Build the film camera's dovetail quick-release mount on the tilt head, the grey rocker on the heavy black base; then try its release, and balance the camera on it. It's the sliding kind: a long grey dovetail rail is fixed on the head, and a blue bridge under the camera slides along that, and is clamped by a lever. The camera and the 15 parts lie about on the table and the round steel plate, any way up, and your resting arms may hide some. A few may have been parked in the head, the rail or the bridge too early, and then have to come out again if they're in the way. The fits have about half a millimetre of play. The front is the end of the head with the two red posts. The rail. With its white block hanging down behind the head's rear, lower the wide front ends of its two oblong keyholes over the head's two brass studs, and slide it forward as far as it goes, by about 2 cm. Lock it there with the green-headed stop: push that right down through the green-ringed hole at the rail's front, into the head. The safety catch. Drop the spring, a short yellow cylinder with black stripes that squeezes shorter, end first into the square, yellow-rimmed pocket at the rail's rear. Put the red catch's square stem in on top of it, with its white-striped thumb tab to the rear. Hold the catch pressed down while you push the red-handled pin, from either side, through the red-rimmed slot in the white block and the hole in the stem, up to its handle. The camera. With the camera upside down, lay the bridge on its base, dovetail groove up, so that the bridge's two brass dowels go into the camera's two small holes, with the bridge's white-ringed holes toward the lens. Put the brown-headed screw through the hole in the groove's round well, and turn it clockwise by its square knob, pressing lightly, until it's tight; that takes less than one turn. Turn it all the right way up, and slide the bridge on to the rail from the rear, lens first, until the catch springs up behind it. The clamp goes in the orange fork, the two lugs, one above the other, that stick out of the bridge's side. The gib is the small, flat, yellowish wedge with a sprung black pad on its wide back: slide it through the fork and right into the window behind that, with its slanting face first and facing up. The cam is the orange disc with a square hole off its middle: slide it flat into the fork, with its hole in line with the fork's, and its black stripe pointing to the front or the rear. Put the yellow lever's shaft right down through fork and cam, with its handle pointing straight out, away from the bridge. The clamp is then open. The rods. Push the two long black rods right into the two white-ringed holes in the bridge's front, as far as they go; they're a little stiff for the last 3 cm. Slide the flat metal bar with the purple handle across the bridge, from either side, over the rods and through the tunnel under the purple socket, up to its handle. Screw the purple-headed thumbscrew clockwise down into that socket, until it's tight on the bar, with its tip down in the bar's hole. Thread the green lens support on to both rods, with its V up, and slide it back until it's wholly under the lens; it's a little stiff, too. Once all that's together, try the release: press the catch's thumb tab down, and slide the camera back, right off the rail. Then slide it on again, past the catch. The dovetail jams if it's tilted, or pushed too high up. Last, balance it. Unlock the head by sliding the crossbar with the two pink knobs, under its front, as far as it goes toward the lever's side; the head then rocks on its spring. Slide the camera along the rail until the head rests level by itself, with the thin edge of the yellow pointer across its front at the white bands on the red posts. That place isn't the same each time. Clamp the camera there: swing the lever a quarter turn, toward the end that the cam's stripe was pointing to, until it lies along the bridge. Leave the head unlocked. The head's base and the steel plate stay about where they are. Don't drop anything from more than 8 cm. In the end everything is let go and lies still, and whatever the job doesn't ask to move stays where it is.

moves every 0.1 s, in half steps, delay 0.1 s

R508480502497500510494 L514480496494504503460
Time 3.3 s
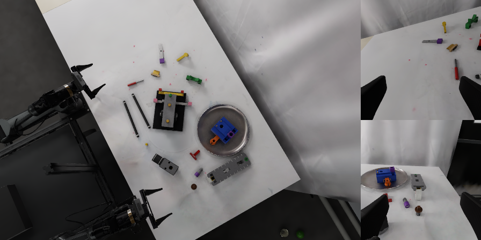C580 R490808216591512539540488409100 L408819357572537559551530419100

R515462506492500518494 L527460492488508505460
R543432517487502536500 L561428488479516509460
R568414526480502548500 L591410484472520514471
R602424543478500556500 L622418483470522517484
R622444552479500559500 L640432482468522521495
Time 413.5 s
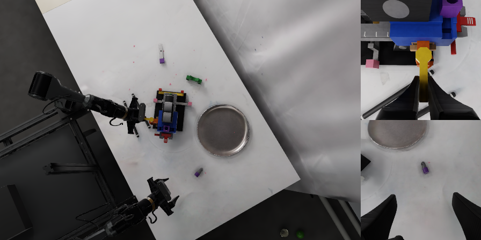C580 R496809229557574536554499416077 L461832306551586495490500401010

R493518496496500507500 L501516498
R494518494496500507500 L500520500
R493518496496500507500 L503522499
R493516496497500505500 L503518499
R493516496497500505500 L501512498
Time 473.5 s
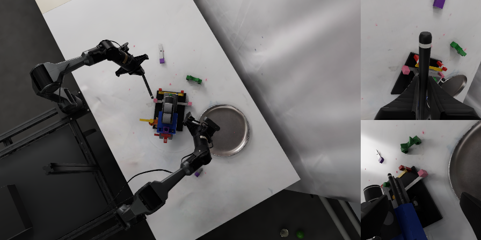C580 R522820304492570571569555453099 L460813359547588491584459534011

L538576555503538490490
L561606506497546498490
L580604471497550498490
L598566443501548494490
L605538426503544490490
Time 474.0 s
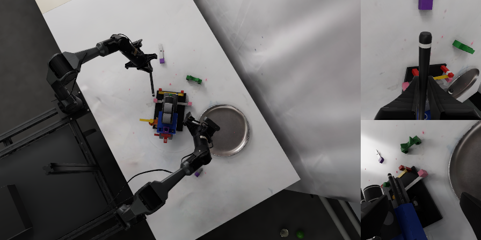C580 R522820304492570571569555453099 L470830364546586476589455511011

L593510428504534489490
L578496438504528489490
L549490465505516491490
L526486490504506493490
L512488502
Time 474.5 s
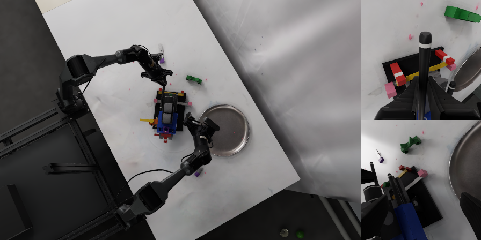C580 R522820304492570571569555453099 L484835350543584467587452490011

L508488507
L508488507
L509488505
L509488505
L508488507
L508488507
L508488507
L509488505
L509488505
L507490504
L506490506
L506490506
L505490503
L505490503
L505490503
L505490503
L505490503
L505492503
L503492502
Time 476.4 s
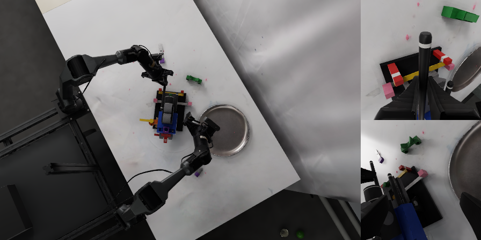C580 R522820304492570571569555453099 L485835350544584468587451490011

L501494503
L501496503
L502496501
L503496499
L503498495
L502498492
L503500490501498498490
L500500488
L498500487
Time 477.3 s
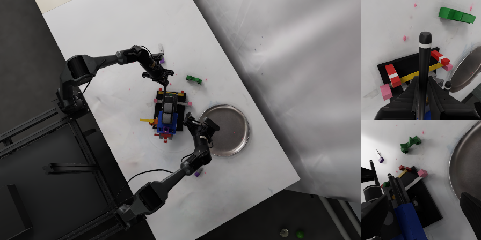C580 R522820304492570571569555453099 L486835350545584469586450490011

L497500489
L495500488
L495500488
L495500488
L495498488
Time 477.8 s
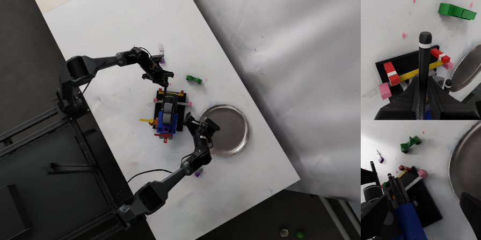C580 R522820304492570571569555453099 L486835348545584469586450489011

L494500490
L494500490
L495500488
L496498491
L497498494
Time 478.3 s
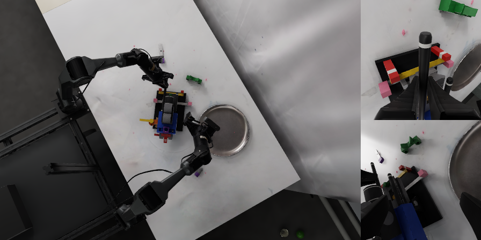C580 R522820304492570571569555453099 L486835347545584469586450489011

L496498495
L496498495
L496498495
L497498496
L497500496
L497500496
L497498496
L497498498
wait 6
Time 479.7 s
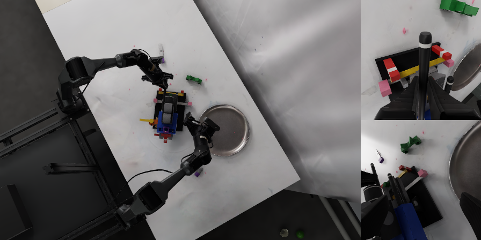C580 R522820304492570571569555453099 L486835347545584469586450490011

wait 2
L499500493497500501507
L501500487
L500500484
L502500480
L500502479
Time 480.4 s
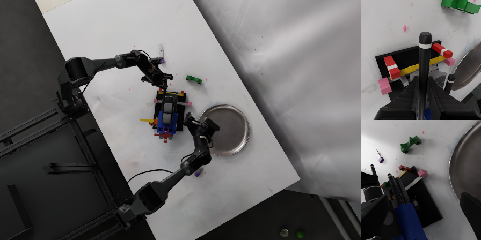C580 R522820304492570571569555453099 L485835345545584469586450490011

L503502483
L502502485
L502502485
L503502486500500500500
L502502485
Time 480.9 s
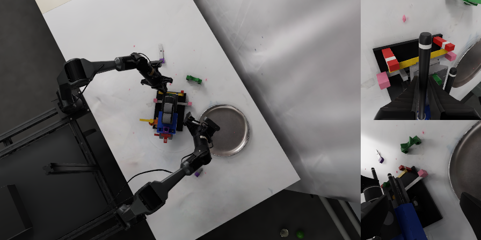C580 R522820304492570571569555453099 L485835341544584468586451490011

L502502485
L502502485
L502502485
L502502485
L502502485
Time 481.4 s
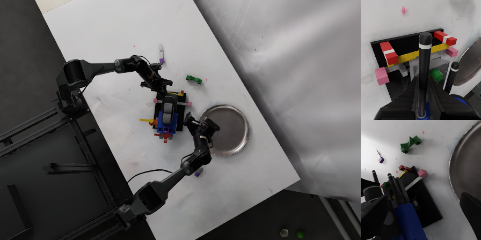C580 R522820304492570571569555453099 L484835338544584468586451490011

L503502483
L503502479
L503502479
L501502478
L501502482
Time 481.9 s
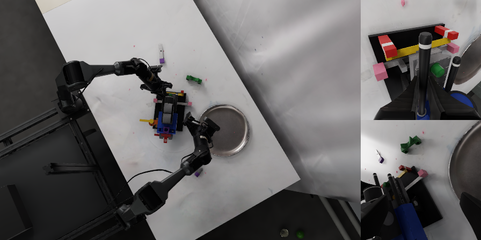C580 R522820304492570571569555453099 L484835335544584468587451490012

L502502485
L502502480
L502502476498502499500
L502502476
L500502479498502499500
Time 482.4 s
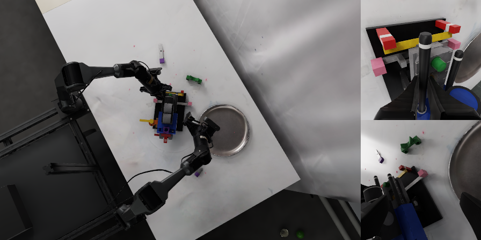C580 R522820304492570571569555453099 L484835332544584468587451491012

L500502484498502499500
L500502484
L498502483499504502500
L499502481
L499502481
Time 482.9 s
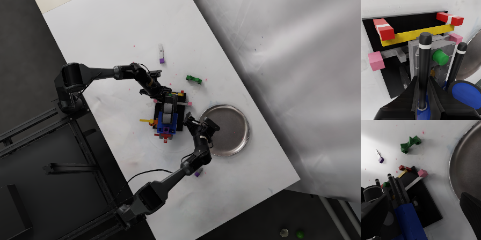C580 R522820304492570571569555453099 L484835330544583467586451491012

L498502478
L497502476
L497502480
L498502483
L498502483
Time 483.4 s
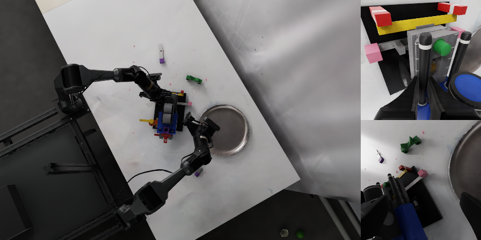C580 R522820304492570571569555453099 L483835326543583466587451491012

L498504483
L498504483
L497504480
L497504480
L497504480500506500500
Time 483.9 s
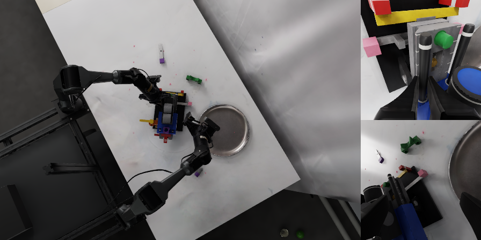C580 R522820304492570571569555453099 L483835324544583466587451491012

L496504475499506502500
L495504472499508502500
L493506467498508503500
L493506464496510503500
L494504462496510503500
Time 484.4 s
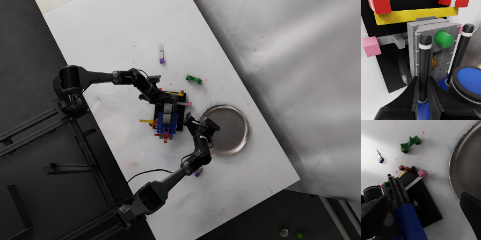C580 R522820304492570571569555453099 L483835324544583467587451491011

L494504462496510503500
L494504462495510504500
L494506462495510504500
L493504464495510504500
L494504462496510503500
L494504462496510503500
L494506462495510504500
L494506462495510504500
R516514484495506497500 L496504475499506502500
R532528467490514492500 L501504487500504500500
R558550436482524488460 L502502497500502500500
R585562410475534479460 L505500507503498499500
R601564384473540471460 L504500505503500499514
R606560371471542466476 L505500503500500500510
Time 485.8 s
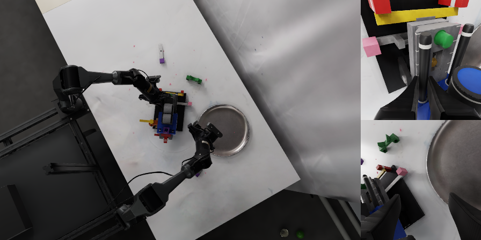C580 R529829294504577563566545440059 L483835324544583467587451492014

R600554361470538463489 L503500502
R596548356470536460500
R586540349469532457500 L492484507
R580534343471528454500 L481466514
R567522338474522449500 L474454538507496499500
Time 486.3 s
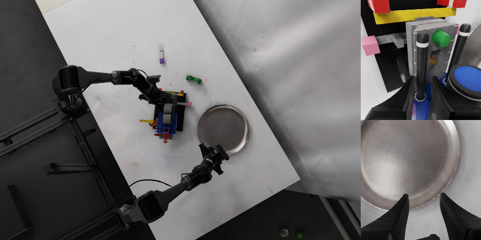C580 R547842266536584540556515419042 L483833324545583467586450492022

R557516335474516444500 L469456560512490500500
R527506348480502441500 L464460594519478499500
R510494403489494455500 L473480574515482502500
R487490417495484451500 L469480588520478502500
R438490452512470454500 L462476609526470503524
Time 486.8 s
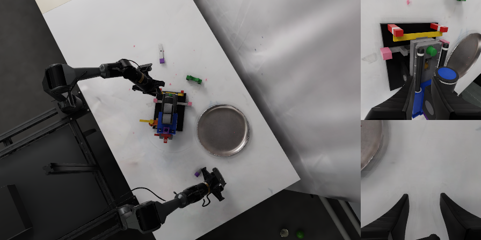C580 R553848236563573524551484415042 L477823336550584478586449498022

R393492475523458458500 L454466637532462504524
R364490518539454476500 L461476657540456518513
R355484547548454488500 L470488664544454531500
R376490550543466501500 L506532645547460551500
R397500546536474509500 L533578621549466568500
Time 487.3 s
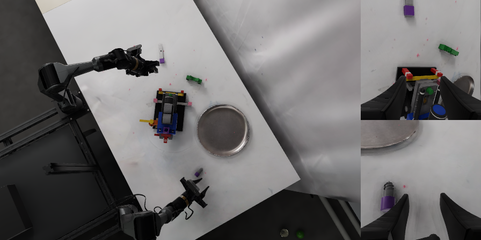C580 R530849233565555552568488428042 L471817362543590511589456511045

R440506526523486508500 L546616590547480572500
R469504515513492505500 L547632563544490568500
R487498507508496502500 L530616558537500553500
R491496504 L514594561530506542500
R492498502 L503574557519506524500
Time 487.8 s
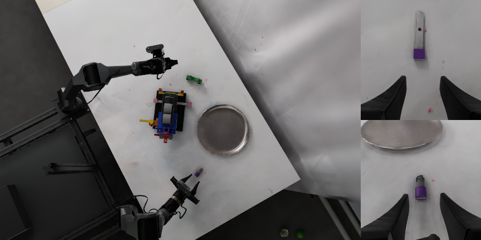C580 R521849237559550563574498433042 L481839377502592539599492512045

R494498503 L495562554511504513500
R494498503 L495542538508502507500
R493498505 L499524527505502503500
R494498503 L498514515504502505500
R494498503 L497512510504502505500
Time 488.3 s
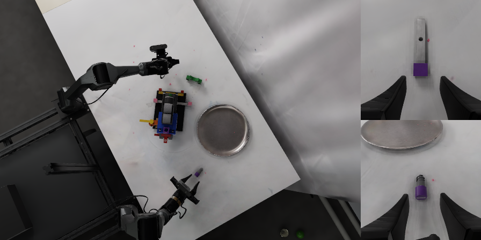C580 R521849237559550563574498433042 L481847383496590544599498511045

R493498505 L496510511504502505500
R493496505 L499510511
R493496505 L499510511
R494498503 L499510511
R494498503 L499510511
R494496503 L499510511
R494496503 L499510511
R494496503 L500508509
R494498503 L501506507
R494498503 L499506506
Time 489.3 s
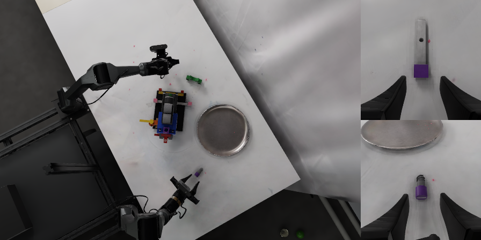C580 R521849237559550564574499433042 L480848384496589545599500511046

R494498503 L499504506
R494498503 L500502504
R494500503 L500502504
R494500503 L500502504
R494500503 L500502504
R494500503 L500502504
R494500503 L500502504
R494500503 L500502504
R495500502
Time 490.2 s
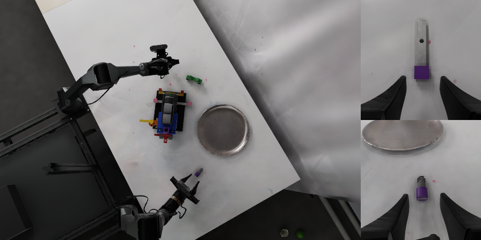C580 R521849238559549564574499433042 L480849384495589545599500511046

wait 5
L501510507
L500522512
L499526513
L500520509
L498516508
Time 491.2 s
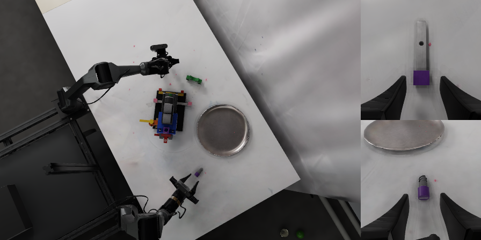C580 R520849238558549565574500433042 L480852386495589546599500510046

L497516505
L496518507
L496520507
L494522506
L494520506
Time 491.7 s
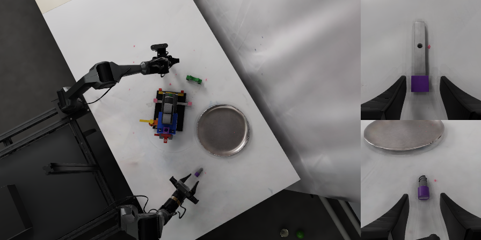C580 R520849238558549565574500433042 L481854388495589546600500510046

L494514503
L494510499
L495506497
L495506497
L495506497
L495506497
L495506497
L495504497
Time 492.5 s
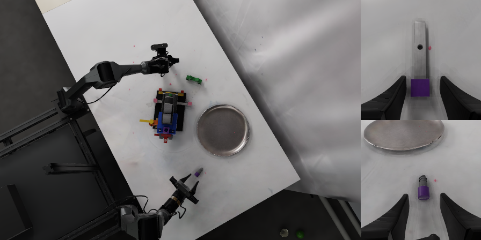C580 R520849238558549565574500433042 L480856389495589546599500510046

L497502498
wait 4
L499500497
hold
hold
hold
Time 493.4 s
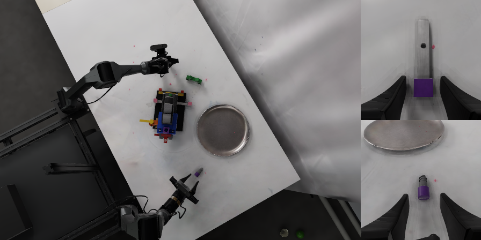C580 R520849238558549565574500433042 L479857388494589546599501511046

L503496499
L503496499
hold
L503496499
L503496499
L503498499
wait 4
L500498500498500499464
L500498500498500499464
L501498498498500499479
L501498498498500499487
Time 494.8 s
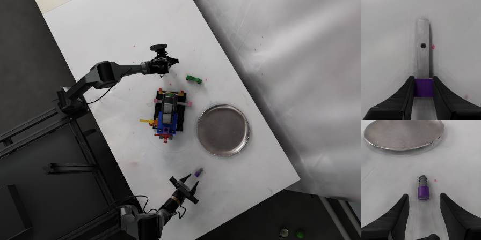C580 R520849238558549565574500433042 L479857388494589546599501511024

L501498498498500499487
L501498498498500499487
hold
hold
hold
hold
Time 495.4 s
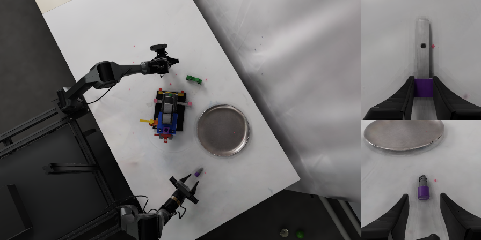C580 R520849238558549565574500433042 L480857388495589545599500511023

hold
hold
L499476502
L497452501
L482434479502506501490
L463424455501508503490
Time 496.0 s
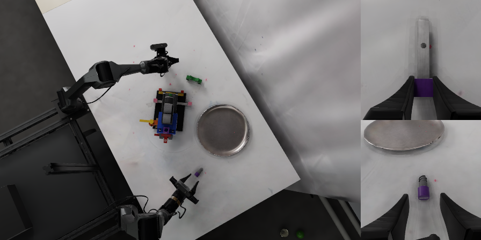C580 R520849238558549565574500433042 L480853388497589545600499510023

L443422421500518504490
L433422394499528506490
L431428373499540506490
L437434367499550502490
L442448358498562499490
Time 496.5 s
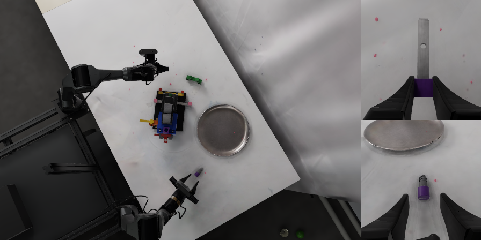C580 R520849238558549565574500433042 L468835370503589545600501493023

L445458353499570497490
L449470348500580496490
L451478345500586496490
L455488342499596493490
L457494339500600491490
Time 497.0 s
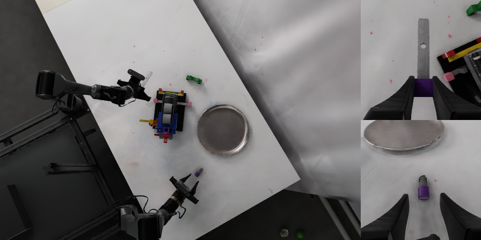C580 R520849238558549565574500433042 L456825339528589535582497443023

L458500337502606488490
L458502337505608487490
L458510344507608488490
L457516350507604488490
L473540400510578499490
